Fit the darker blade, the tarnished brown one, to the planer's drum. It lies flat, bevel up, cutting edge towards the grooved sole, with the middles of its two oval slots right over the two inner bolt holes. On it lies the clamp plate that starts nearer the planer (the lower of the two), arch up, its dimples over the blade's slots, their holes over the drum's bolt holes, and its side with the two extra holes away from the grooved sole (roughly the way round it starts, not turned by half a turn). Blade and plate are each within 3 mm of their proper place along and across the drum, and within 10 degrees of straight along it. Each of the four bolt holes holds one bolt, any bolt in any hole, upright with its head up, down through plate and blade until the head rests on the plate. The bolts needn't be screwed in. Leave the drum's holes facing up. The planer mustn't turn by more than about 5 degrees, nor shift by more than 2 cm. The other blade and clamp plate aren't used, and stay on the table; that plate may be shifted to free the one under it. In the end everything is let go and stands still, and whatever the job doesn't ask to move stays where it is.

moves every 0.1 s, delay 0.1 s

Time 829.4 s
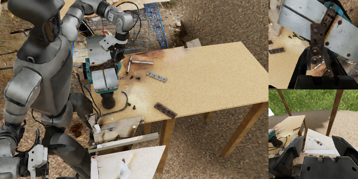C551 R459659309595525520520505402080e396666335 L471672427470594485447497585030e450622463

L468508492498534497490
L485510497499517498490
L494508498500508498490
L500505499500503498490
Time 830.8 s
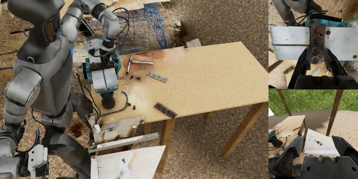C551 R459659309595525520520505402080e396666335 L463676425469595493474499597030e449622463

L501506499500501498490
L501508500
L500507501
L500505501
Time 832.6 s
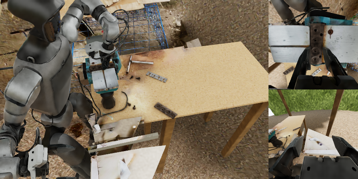C551 R459659309595525520520505402080e396666335 L463679425471595493475500597030e449623463

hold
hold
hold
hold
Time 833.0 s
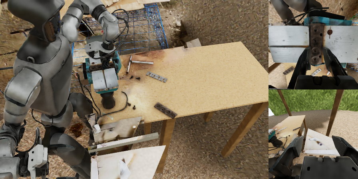C551 R459659309595525520520505402080e396666335 L463679425471595493476500597030e449622463

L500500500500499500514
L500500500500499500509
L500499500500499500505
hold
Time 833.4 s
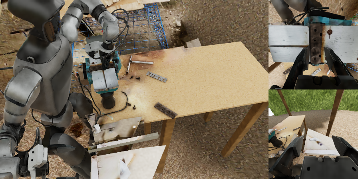C551 R459659309595525520520505402080e396666335 L463679425471595493475500597039e449622463

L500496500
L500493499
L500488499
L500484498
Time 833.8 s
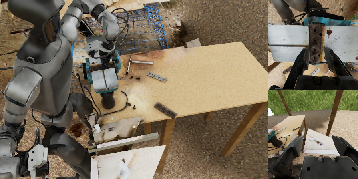C551 R459659309595525520520505402080e396666335 L463677425471595493474500597038e448621463

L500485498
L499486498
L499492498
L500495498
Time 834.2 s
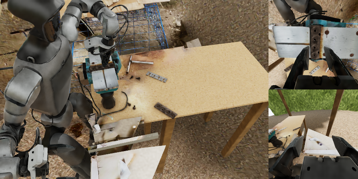C551 R459659309595525520520505402080e396666335 L463673425471596493474499596038e447620463

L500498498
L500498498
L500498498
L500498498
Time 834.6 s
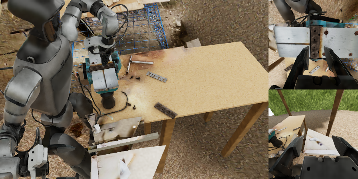C551 R459659309595525520520505402080e396666335 L463673425471595493474500597038e447620463

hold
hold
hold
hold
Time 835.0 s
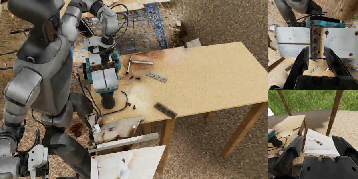C551 R459659309595525520520505402080e396666335 L463672425471595492474500597038e447620463

L501498499500499500500
L502496498500497500500
L513495493499485502500
L522495487499475504500
L534498481497462506495
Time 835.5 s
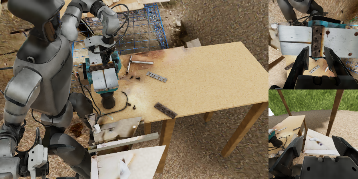C551 R459659309595525520520505402080e396666335 L467671422471595488463501593038e449622462

L541501478497454507495
L546505477495450507494
L548508477495449507500
L548513477496450504495
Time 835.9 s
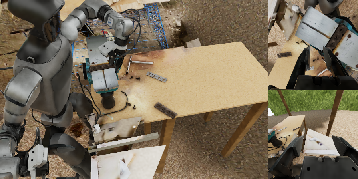C551 R459659309595525520520505402080e396666335 L480672414474591468421500562031e457628460

L548516476498452502500
L543524476506459499500
L539530476513465498500
L529542478527479494495
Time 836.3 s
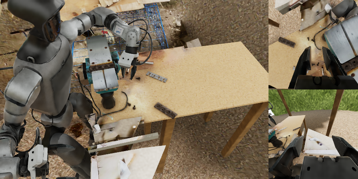C551 R459659309595525520520505402080e396666335 L494679402489591460402497519029e467635451

L521550482537490492495
L513556488541499491500
L510559495541501491500
L511550502531500491500
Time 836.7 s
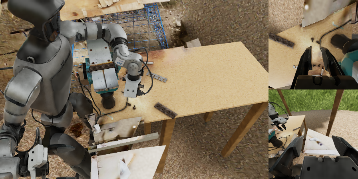C551 R459659309595525520520505402080e396666335 L496698393494600501401494515024e479641430

L513538504521498491500
L514522506511497493500
L511512504505498495500
L509503502502500496500
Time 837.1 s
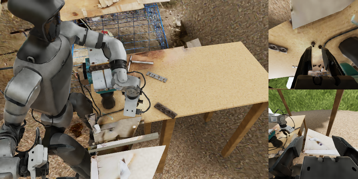C551 R459659309595525520520505402080e396666335 L497709394498598518401495512024e479647418

L507499500501501496500
L507498498501502496500
L507497498501502496500
L507497498501502496500
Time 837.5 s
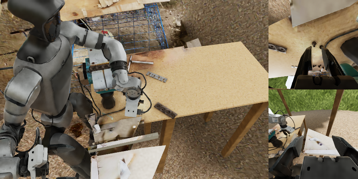C551 R459659309595525520520505402080e396666335 L497710394498598519401496511024e479647417

L507497499500502496500
L506497499500502497500
L504498499
L502498499
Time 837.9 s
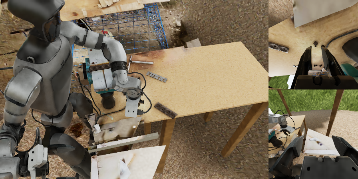C551 R459659309595525520520505402080e396666335 L498710394500598519401498513024e479647417

hold
hold
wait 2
L500506500500497500500
L500511500500495500500
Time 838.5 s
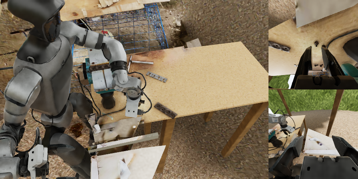C551 R459659309595525520520505402080e396666335 L499709394501598519401499513024e478648417

L501514501500495500500
L500513501500497500500
L500509500
L499506500
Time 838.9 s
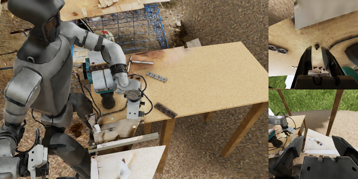C551 R459659309595525520520505402080e396666335 L499713394501598520400499509024e478650416

L500504500
L499503500
L498502500500500501493
L498502500500500501493
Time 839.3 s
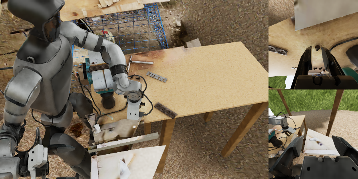C551 R459659309595525520520505402080e396666335 L499714394501598520400499509023e477650415

L498502500
L498502500
hold
hold
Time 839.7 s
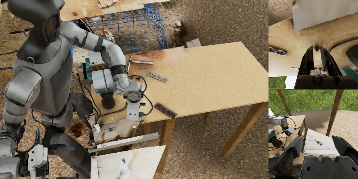C551 R459659309595525520520505402080e396666335 L499714394501598520400499509018e477650415

L500500500500500500488
L500500500500500500488
L500500500500500500495
hold
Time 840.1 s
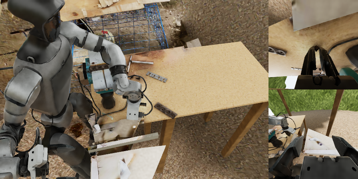C551 R459659309595525520520505402080e396666335 L499714394501598520400499509011e477650415

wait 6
L500497500499500500490
L500495500
L500483502495501500490
L501472503492501500490
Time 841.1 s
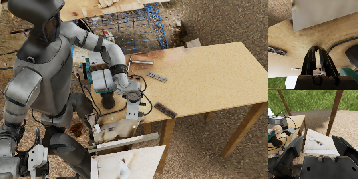C551 R459659309595525520520505402080e396666335 L499713394500598518400499509011e478648419

L501454510484503501490
L498444511478506503490
L499439518472508504490
L497440515469512505490
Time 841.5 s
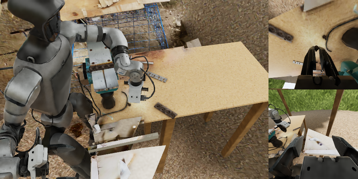C551 R459659309595525520520505402080e396666335 L501696402499600498401500510011e476641436

L497446516468513505490
L496450517469513505490
L489452518468512506490
L485452521466510506490
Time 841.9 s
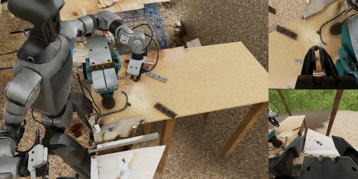C551 R459659309595525520520505402080e396666335 L499681411489593466403497522011e465633454

L469458518465507506490
L458462515465504506490
L449472508469501504490
L449478498472500502490
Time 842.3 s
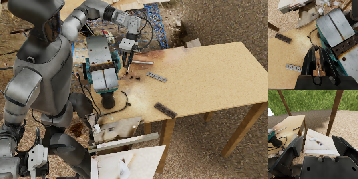C551 R459659309595525520520505402080e396666335 L484672421478575437404494526011e452625462

L447485494476498501490
L447490494478496501490
L445495497479495502490
L443498499479494503490
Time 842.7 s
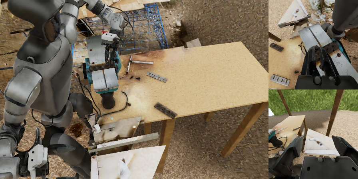C551 R459659309595525520520505402080e396666335 L465669420479557421403499525011e443615462

L456505501485495503490
L469510503490497503490
L486512503496497503490
L492511504499498503490
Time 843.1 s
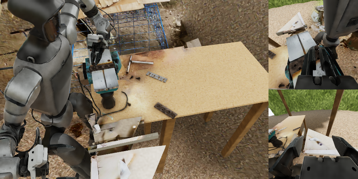C551 R459659309595525520520505402080e396666335 L454672420480543412403501523011e443615462

L497507504501498502490
L498505503501498502490
L498502503501497502490
L498501503501498502490
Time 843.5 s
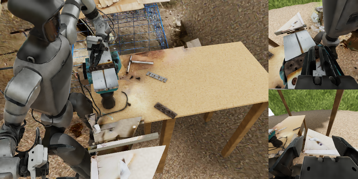C551 R459659309595525520520505402080e396666335 L454673420480543412403501522011e443617463

L498501503501498502490
L498501503501498502490
L498501502
hold
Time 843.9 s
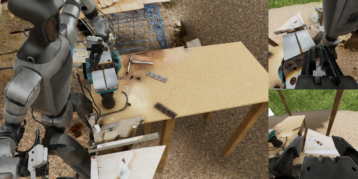C551 R459659309595525520520505402080e396666335 L453673420480543412402500522011e443617463

hold
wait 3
L500501501
L500502502
L501503502
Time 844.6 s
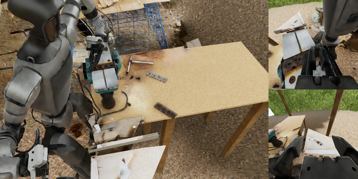C551 R459659309595525520520505402080e396666335 L453674421481544412402500521011e443617463

L500503501
L500502499
hold
L499502499
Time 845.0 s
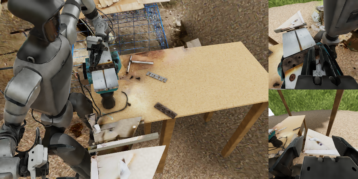C551 R459659309595525520520505402080e396666335 L453674421481544412402500521011e443618463

L499502499
L500503499
L500503499
L500504498
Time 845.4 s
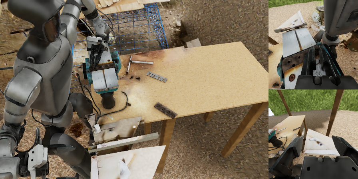C551 R459659309595525520520505402080e396666335 L453675421481544412402500520011e443619463

L500504499
L499504499
L500505499
L499504499
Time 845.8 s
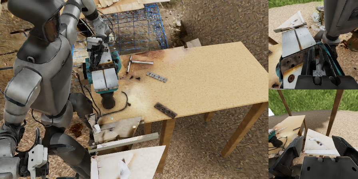C551 R459659309595525520520505402080e396666335 L453676421481543412402500521011e444620464

L499504499
L500504500
L500504499
L500504499
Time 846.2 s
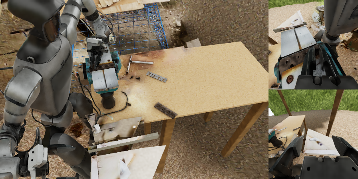C551 R459659309595525520520505402080e396666335 L453677421482543412402500520011e444620464

L499503500
L499502499
L499502500
hold
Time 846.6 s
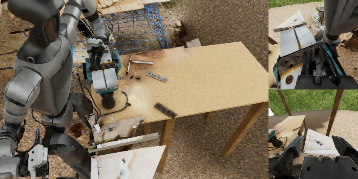C551 R459659309595525520520505402080e396666335 L453677421482543412402500520011e444621464

hold
hold
hold
L500500499500500501514
L500500499500500501510
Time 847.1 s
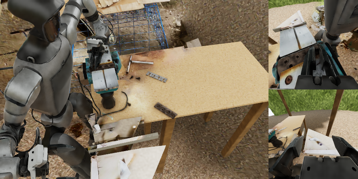C551 R459659309595525520520505402080e396666335 L453678421482543412402500520012e444621464

L501499499500500500507
L500499501
L501496501502499500500
L501494501
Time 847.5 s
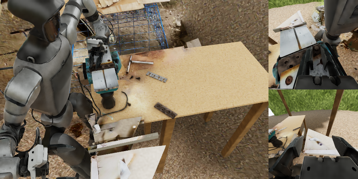C551 R459659309595525520520505402080e396666335 L453678421481544412402500521020e444620464

L514487501505496499500
L528481500507493498500
L552483502510492498500
L566488502511493498500
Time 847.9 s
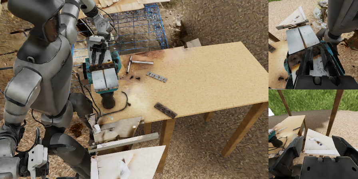C551 R459659309595525520520505402080e396666335 L460673423486552416401499516020e443617463

L577495503511493498500
L579499506512492498500
L578505509516486498500
L576509514520480498500
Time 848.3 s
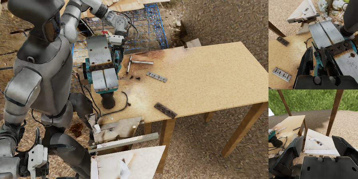C551 R459659309595525520520505402080e396666335 L485675423492563423400498508020e447622463

L562515519524473500500
L550517520524467501500
L533518521524464503500
L522518516521464504500
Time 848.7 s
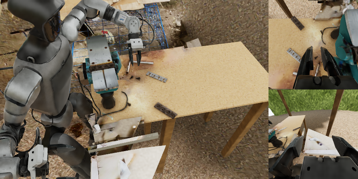C551 R459659309595525520520505402080e396666335 L502682429512583445404496473020e453628462

L512518516519463506500
L507518514517462508500e513517495
L503521514516460511500e519525490
L504521514515459512500
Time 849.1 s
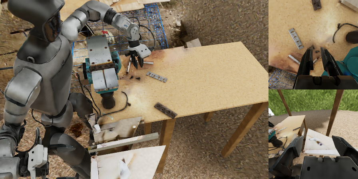C551 R459659309595525520520505402080e396666335 L504691434519594471421497438020e457631460

L504524516513459514500
L502531516511460516500
L502530512507469512500
L503527509505477509500
